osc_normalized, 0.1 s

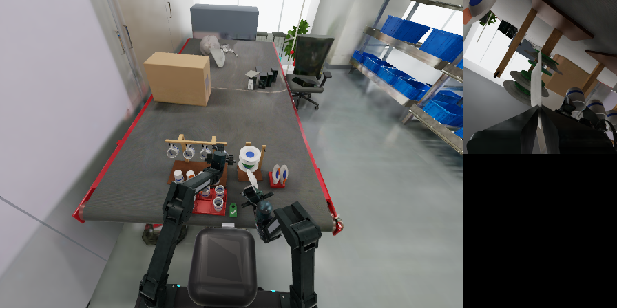R 455 -103 148, 98 15 -9, -18 83 -54, 3. L 652 82 162, 92 -1 -38, 0 100 -1, 69. Camera -72 11 930, 69 1 -72, 6 -100 3

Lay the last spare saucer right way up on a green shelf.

[0.000, 0.000, 0.000, 0.307, 0.052, -0.027, 1.00, -0.062, 0.000, 0.012, 0.000, 0.007, 0.001, -0.58]
